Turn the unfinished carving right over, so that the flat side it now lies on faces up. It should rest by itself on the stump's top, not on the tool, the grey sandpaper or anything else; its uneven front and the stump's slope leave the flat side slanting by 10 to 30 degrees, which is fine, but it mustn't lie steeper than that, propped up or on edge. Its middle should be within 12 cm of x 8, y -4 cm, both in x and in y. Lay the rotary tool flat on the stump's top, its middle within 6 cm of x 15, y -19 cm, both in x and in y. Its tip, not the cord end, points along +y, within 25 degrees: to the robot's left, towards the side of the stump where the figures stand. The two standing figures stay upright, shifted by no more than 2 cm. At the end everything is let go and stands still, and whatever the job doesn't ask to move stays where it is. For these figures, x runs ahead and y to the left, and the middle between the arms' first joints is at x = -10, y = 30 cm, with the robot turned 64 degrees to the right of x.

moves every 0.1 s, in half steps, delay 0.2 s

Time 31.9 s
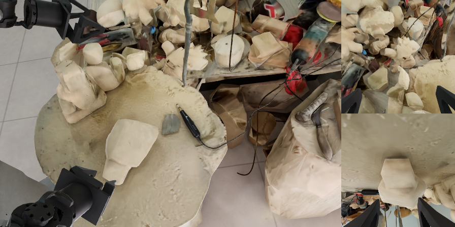C560 R450637290515583554420478556043e466556162 L439615388567562541553499415089e301603333

R536488538496540523500
R549490539492558537500
R566486549491568541500
R566482556491570539500
R563492554490568540500
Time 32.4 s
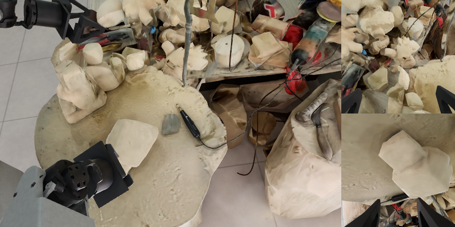C560 R462635298512591540465466587044e469563171 L439615388567562541553499415089e301603333

R560500555492564540500
R562514552491564539500
R565524551491564539500
R564534553491562539500
R564542553489560538500
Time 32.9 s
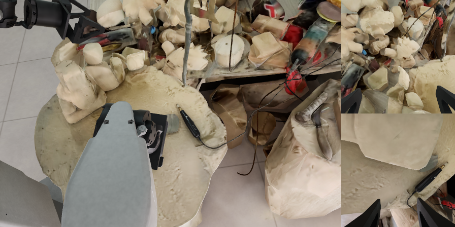C560 R479636309497596528534475591044e472573187 L439615388567562541553499415089e301603333

R561546553489560538500
R562546556491562539500
R559546557490562540500
R560546555490562540500e498528592
R532528536496534523500e504512556
